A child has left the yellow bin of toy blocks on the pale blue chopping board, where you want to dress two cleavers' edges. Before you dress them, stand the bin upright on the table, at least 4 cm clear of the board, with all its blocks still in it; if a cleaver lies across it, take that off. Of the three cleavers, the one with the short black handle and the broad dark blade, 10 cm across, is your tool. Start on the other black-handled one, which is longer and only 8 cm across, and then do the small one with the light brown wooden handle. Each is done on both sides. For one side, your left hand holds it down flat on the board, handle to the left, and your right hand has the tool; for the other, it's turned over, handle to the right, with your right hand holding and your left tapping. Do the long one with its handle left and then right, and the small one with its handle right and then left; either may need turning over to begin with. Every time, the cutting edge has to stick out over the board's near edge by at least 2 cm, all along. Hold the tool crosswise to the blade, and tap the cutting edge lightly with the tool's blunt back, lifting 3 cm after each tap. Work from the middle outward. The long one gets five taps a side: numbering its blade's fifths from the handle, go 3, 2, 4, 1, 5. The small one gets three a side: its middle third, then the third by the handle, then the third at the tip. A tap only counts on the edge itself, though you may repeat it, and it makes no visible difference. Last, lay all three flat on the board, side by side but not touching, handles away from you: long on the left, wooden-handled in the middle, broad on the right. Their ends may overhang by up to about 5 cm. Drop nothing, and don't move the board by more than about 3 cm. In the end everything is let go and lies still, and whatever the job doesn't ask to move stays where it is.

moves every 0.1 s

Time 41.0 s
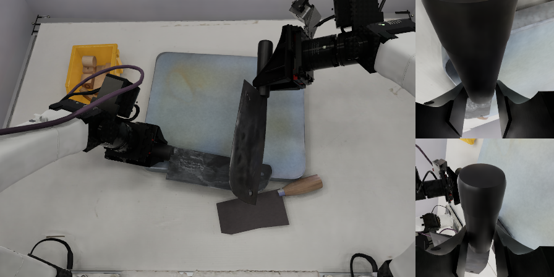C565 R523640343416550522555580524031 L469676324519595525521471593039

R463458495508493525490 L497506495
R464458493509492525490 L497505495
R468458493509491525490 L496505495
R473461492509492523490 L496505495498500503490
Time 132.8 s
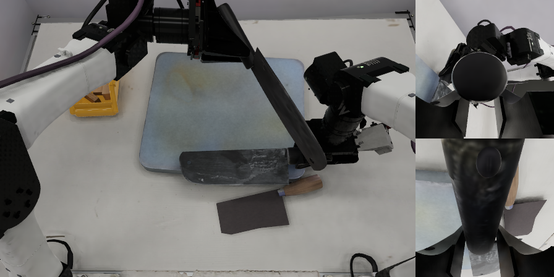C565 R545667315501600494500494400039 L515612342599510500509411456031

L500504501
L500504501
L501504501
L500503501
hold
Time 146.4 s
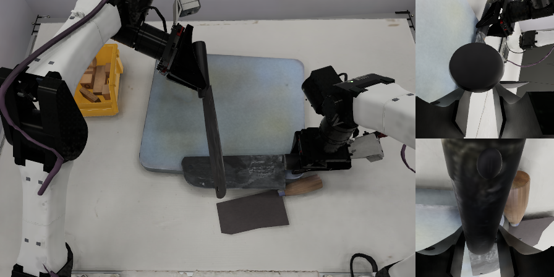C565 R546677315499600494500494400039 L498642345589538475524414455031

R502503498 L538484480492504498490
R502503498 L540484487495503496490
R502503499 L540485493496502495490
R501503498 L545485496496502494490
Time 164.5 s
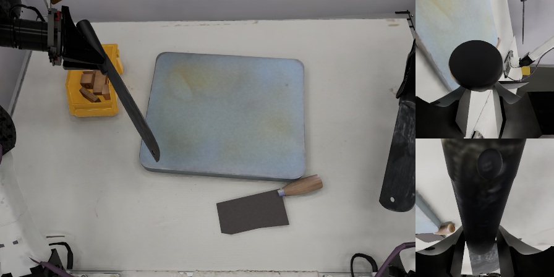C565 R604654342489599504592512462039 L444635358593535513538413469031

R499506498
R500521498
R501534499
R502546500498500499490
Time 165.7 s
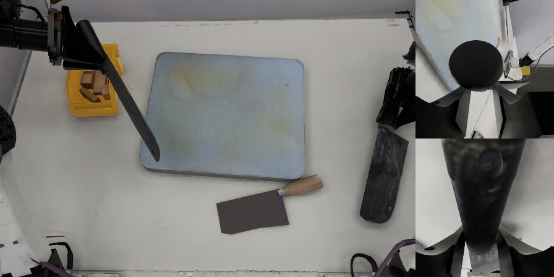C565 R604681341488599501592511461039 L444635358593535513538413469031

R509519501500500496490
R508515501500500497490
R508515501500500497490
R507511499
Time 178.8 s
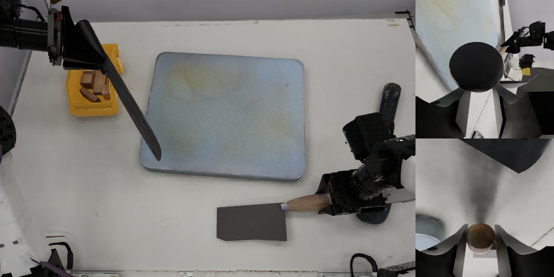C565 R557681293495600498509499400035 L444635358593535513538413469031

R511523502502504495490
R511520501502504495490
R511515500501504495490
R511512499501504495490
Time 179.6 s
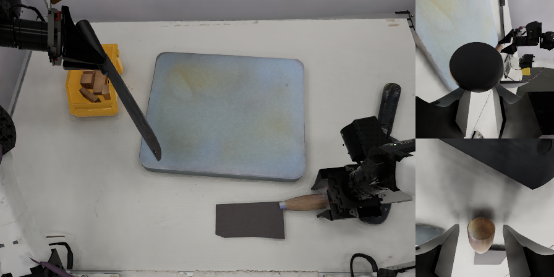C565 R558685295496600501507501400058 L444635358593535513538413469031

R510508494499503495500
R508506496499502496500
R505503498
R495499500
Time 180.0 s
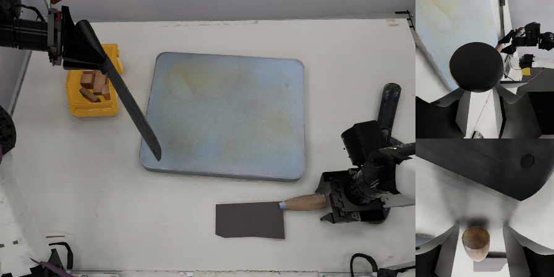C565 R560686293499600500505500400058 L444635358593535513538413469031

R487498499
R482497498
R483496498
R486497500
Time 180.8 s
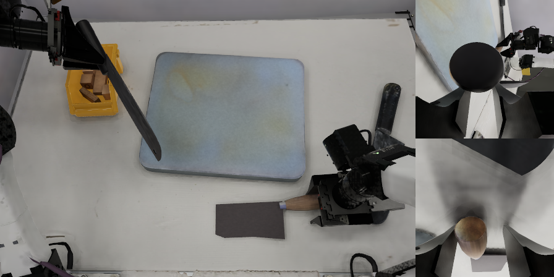C565 R554687292501600500504500400058 L444635358593535513538413469031

R486497505
R489496506
R491496506
R493496506
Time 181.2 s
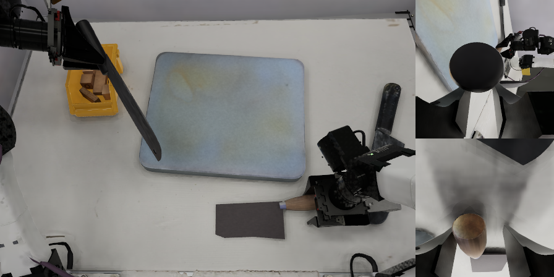C565 R553687292501600499503499400058 L444635358593535513538413469031

R493496505
R493496505
R494496504
R496496504
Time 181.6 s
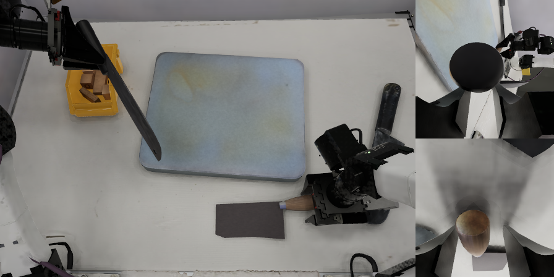C565 R552687293501600500504500400058 L444635358593535513538413469031

R497497502
R498498501
hold
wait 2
R496499500500499501492
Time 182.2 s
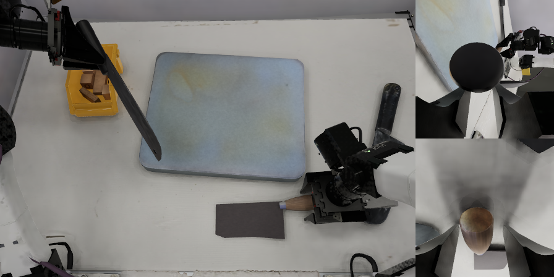C565 R551686293500600501504501400057 L444635358593535513538413469031

R493499501500498500492
R490500501500498500494
R490500501
R492501500499499500495
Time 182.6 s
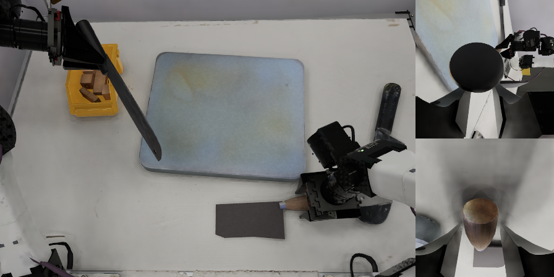C565 R548686294500600501507501400050 L444635358593535513538413469031

R493501501499499500495
R496501501500499500460
R498502500499500500460
R500502500500501500465
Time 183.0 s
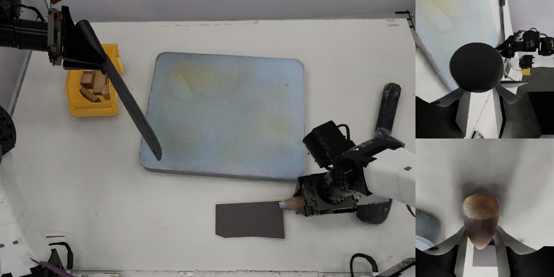C565 R547686294500600501509501400034 L444635358593535513538413469031

R500502499500501500467
R500501499500500500467
R500501499499501499467
hold
hold
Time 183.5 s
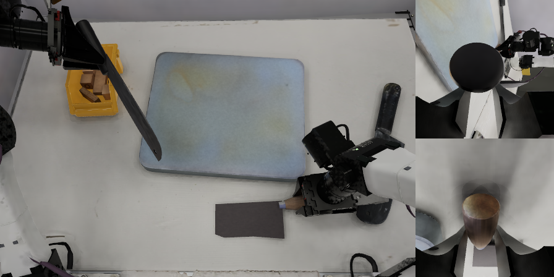C565 R547686294500600501508501400034 L444635358593535513538413469031

hold
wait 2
R501495500
R501489500
R501475502
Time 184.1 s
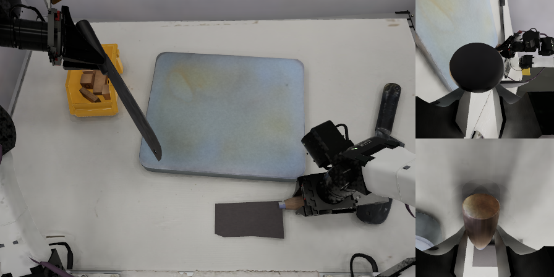C565 R547685294501600500507500400034 L444635358593535513538413469031

R501462503
R499451509
R499447512
R501452514
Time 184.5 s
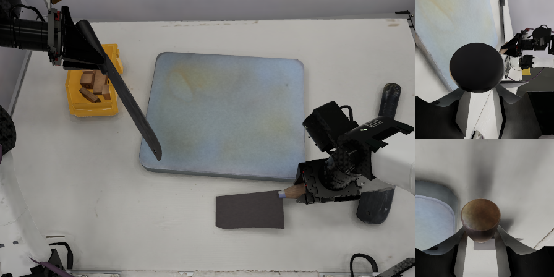C565 R545673299501600502507502400034 L444635358593535513538413469031

R503459515
R506472510
R505484506498497500490
R505491501498497500490
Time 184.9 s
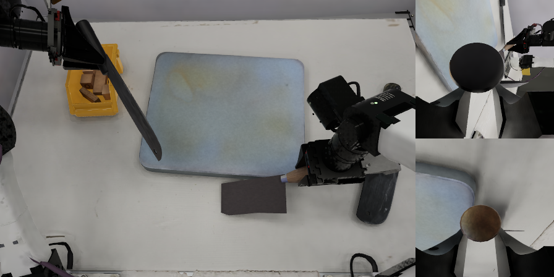C565 R545665304501600502506502400034 L444635358593535513538413469031

R504492501498497500490
R503491503499497501490
R502492503499497501490
R502493502500497501490
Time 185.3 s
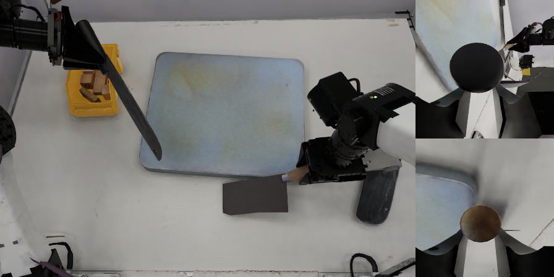C565 R545665305502600501506501400034 L444635358593535513538413469031

R502493500
R502493500
R502493500
R502493500
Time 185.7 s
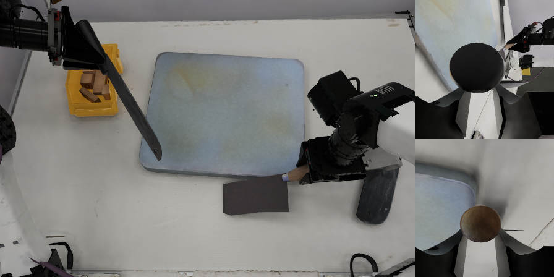C565 R545665305502600500507500400034 L444635358593535513538413469031

R501494500
R500495500
R499496499
R499497499
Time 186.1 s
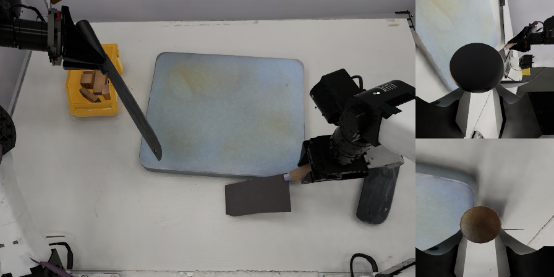C565 R546664305502600500509500400034 L444635358593535513538413469031

R499497500
R499498500
hold
hold
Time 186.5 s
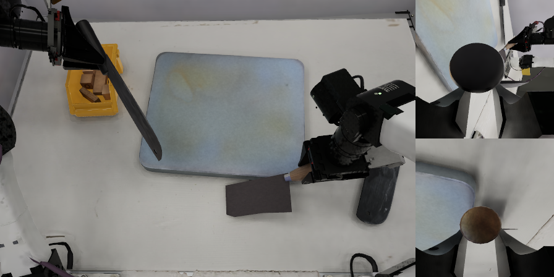C565 R546664305502600500509500400034 L444635358593535513538413469031

hold
hold
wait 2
R497493500
R496485500
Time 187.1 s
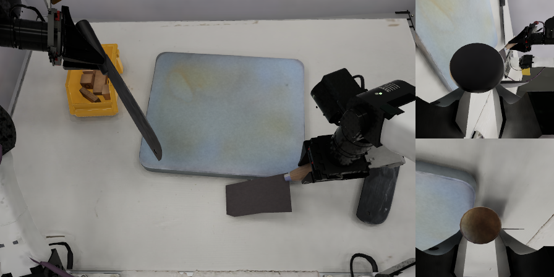C565 R546663305501600501509501400034 L444635358593535513538413469031

R493472501
R491462500
R490457498
R490457493
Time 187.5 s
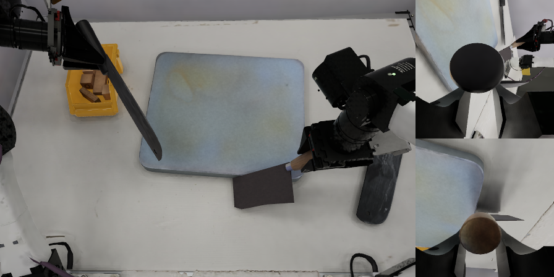C565 R544653307500600503510503401034 L444635358593535513538413469031

R493463492497502499490
R495469492497502498490
R498484493496502498490
R499495493495502498490
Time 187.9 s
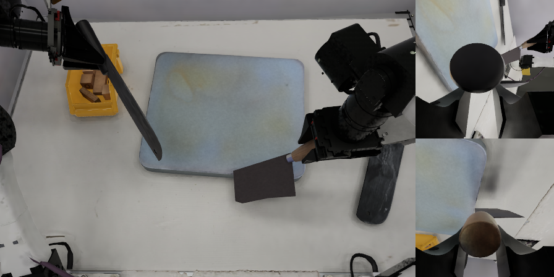C565 R541640307499600505509505401034 L444635358593535513538413469031

R501504494495501497490
R500506496496501498490
R499506498497501498490
R498506500
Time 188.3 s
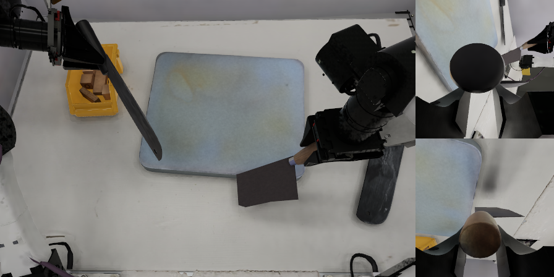C565 R542640306500600503509503400034 L444635358593535513538413469031

R498505500
R499504500
hold
hold
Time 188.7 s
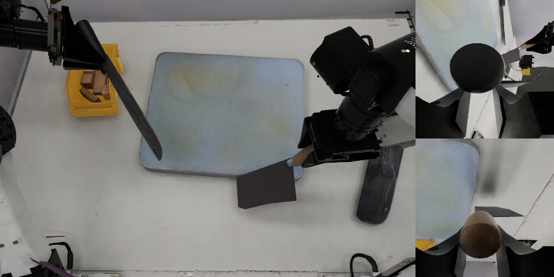C565 R541641305501600501508501400034 L444635358593535513538413469031

hold
R497487503500500501490
R494475505500500503490
R484470514500500506490
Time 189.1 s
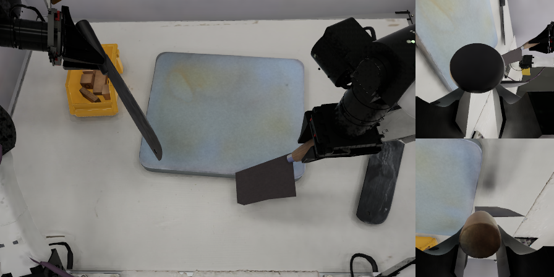C565 R540637308500600502508502400034 L444635358593535513538413469031

R477472518499501509490
R480484513496501508490
R475496515495501510490
R472503517495501512490
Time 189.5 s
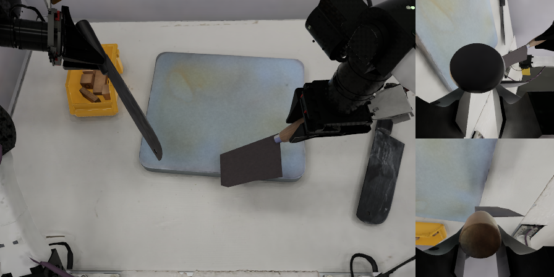C565 R534631314493600501507502400034 L444635358593535513538413469031

R477513514497501511490
R483520510498500508490
R491522506501500506490
R497525502500500504490
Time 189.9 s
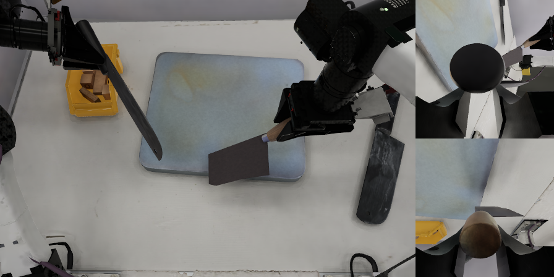C565 R530637316488599498507499400034 L444635358593535513538413469031

R506526503501500503490
R513523504502500502490
R521526505503500501490
R527527506504499500490
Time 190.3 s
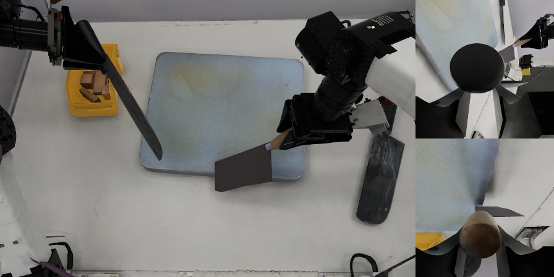C565 R534646316490599495505495400034 L444635358593535513538413469031

R528531505505498498490 L512500502500502500490
R528535505506497497490 L525501503500504500490
R522528505505497497490 L525501503500504500490
R520529505505497496490 L535501503500506500490
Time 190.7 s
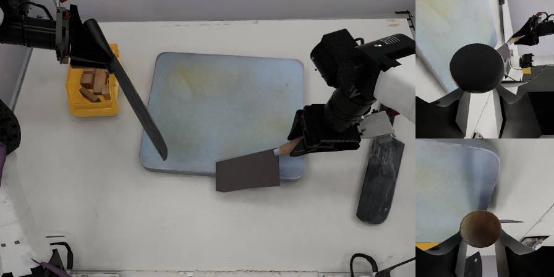C565 R540654316490599495504495400033 L447635359593535512537413467031

R519529506505497496490 L541501502499507500490
R520533505505498495490 L541501503499507500490
R520535504504498494490 L545501502500507500490
R518533506504498494469 L546501502500507500490
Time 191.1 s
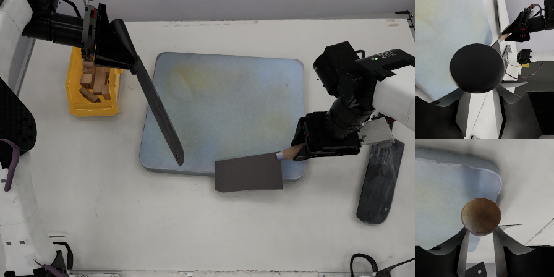C565 R543662316492600497506497400031 L462635357594535502534413465031

R516532506504498494470 L544501503501507499490
R516533505503499494470 L544501501500507499490
R515533504503499494490 L545501500500507499490
R514531504502499494490 L546500501501507499490
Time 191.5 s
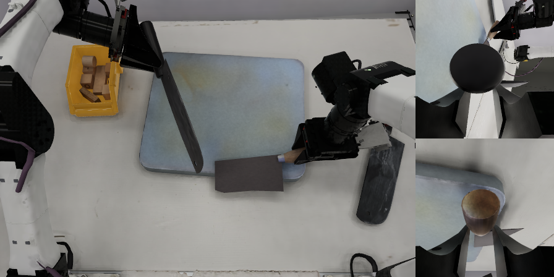C565 R545669317495600498506499400030 L475635355593535493531412464031

R513529503502499495490 L547499500502507499490
R512528503502500495490 L548497498503507498490
R512527502502500495490 L547497497503507498490
R511522501502500495490 L547497496503507498490
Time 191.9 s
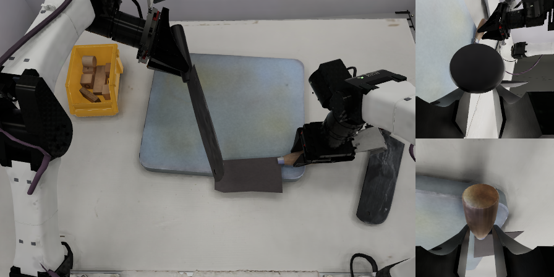C565 R546674317496600499507499400030 L489635351592535485527412462031

R511519501501500496490 L547497494502507498490
R511517500501500496490 L548497493502507498490
R510517500501500496490 L535497498503504498490
R511517500501500496490 L534496497504504497490
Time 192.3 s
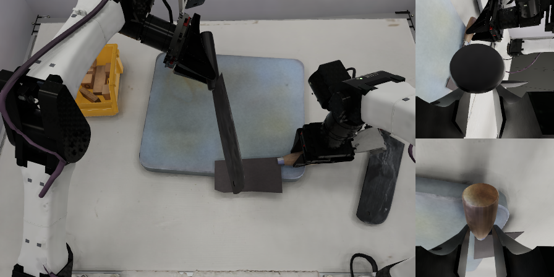C565 R546675317496600499507499400030 L502635346591534477524411462031

R511517500501500496490 L531495498504504497490
R511517500501500496490 L532495496504504497490
R511517500501500496490 L531496495503504497490
R510517500501500496490 L526496498504503497490
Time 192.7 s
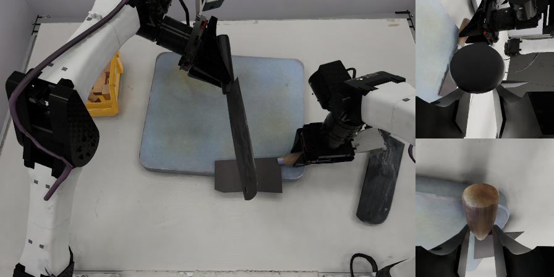C565 R546675317496600499507499400030 L509634343590534473522410461031

R510517500501500496490 L522496499504503497490
R510517500501500496490 L518497502504502497490
R510517500501500496490 L516497503504502497490
R510516500501500496490 L516496503505502497490
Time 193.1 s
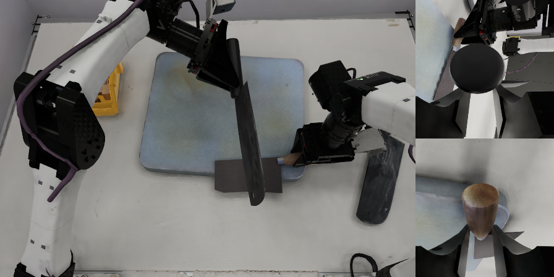C565 R546675317496600499507500400030 L513635341589534471521410462031

R510517500501500496490 L517495502505502496490
R510517500501500496490 L517495501505502496490
R510517500501500496490 L517495501505502496490
R510517500500500496490 L515495502505502496490
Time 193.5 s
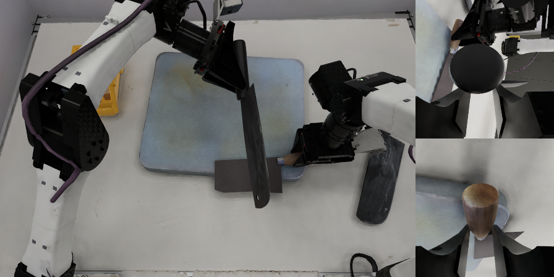C565 R546675317496600499507500400030 L516635340589533469520410461031

R510516500500500496490 L512495503505501497490
R510516500500500496490 L510496504505501497490
R510517500500500496490 L508496506505500496490
R510516500500500496490 L508496506505500496490
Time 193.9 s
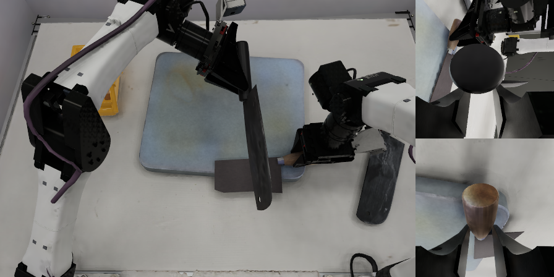C565 R546675317496600500507500400030 L517634339589533468520410461031

R510516501501500496490 L507496506505500496490
R510516500500500496490 L507496505505501497490
R510517500500500496490 L506496503504501497490
R510517500500500496490 L505497502503501498490
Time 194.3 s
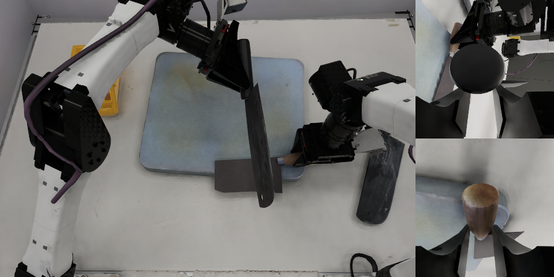C565 R546675317496600500507500400030 L518634340589533469519411459031

R510516500500500496490 L504497502503501498490
R510516500500500496490 L502497502
R510517501500500496490 L501497502
R510517500500500496490 L500498502
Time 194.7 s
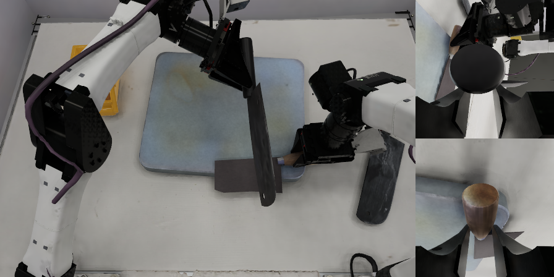C565 R546675317496600500507500400030 L519634340590532470518411457031

R510516500501500496490
R510516500501500496490
R510517500500500496490
R510516501500500496490
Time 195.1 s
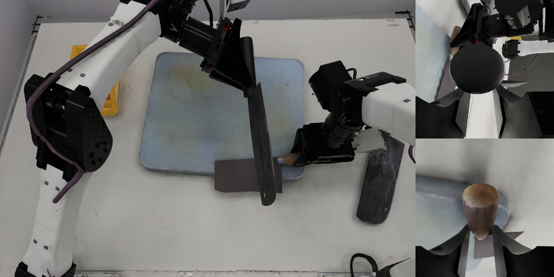C565 R546675317496600500507500400030 L519633341590532469517411457031

R510517500500500496490
R510517500500500496490
R510516500500500496490
R510516500500500496517
R510517500500500496517
R510517500500500496516
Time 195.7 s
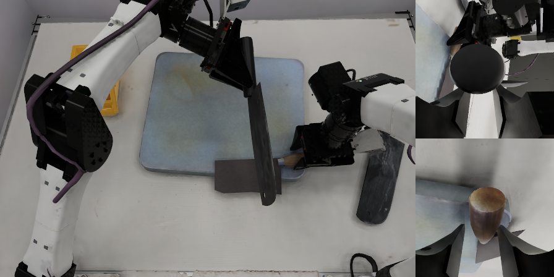C565 R546676318497600500507500400045 L519634341590532469517411457031

R509512498500500496500
R507506498
R504501498
R502500498
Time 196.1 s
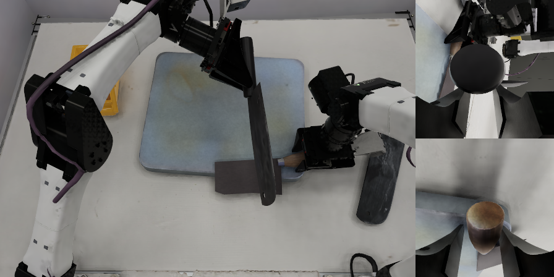C565 R548679318499600500506500400045 L519634341590532469517411457031

R505499499
R508498500500498499500
R510497501
R509497501
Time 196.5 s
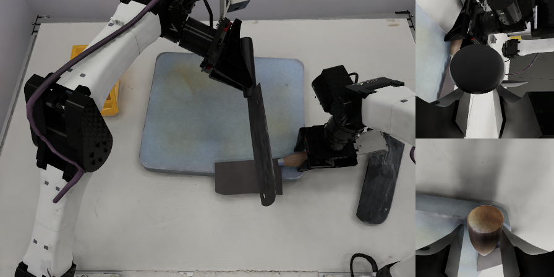C565 R550679318499600500507500400045 L519634340590532469517411457031

R505497500500499499460
R502497499500499499460
R501497500500499500466
R501497500500500500465
